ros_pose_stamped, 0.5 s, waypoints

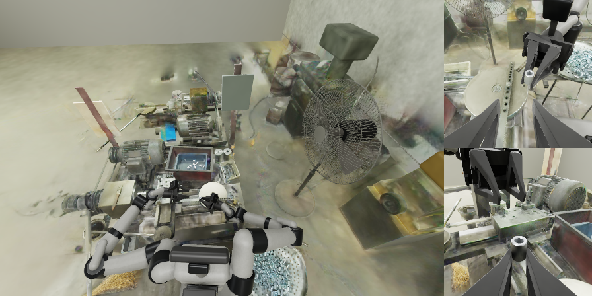R 352 54 292, 33 94 -5, 94 -32 5, 14. L 362 133 335, 14 -93 -35, -99 -14 -1, 34. Camera -114 -61 1286, 66 0 -75, 2 -100 2
right_pose: {position: {x: 0.3521, y: 0.0539, z: 0.2916}, orientation: {x: -0.579, y: -0.436, z: -0.571, w: 0.384}}
right_gripper: {position: 0.0142}
left_pose: {position: {x: 0.3624, y: 0.1332, z: 0.3353}, orientation: {x: 0.620, y: -0.541, z: 0.434, w: 0.368}}
left_gripper: {position: 0.0338}

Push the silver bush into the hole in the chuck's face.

right_pose: {position: {x: 0.3682, y: 0.0797, z: 0.2988}, orientation: {x: -0.576, y: -0.400, z: -0.588, w: 0.403}}
right_gripper: {position: 0.0000}
left_pose: {position: {x: 0.3605, y: 0.1319, z: 0.3319}, orientation: {x: 0.621, y: -0.537, z: 0.433, w: 0.372}}
left_gripper: {position: 0.0336}
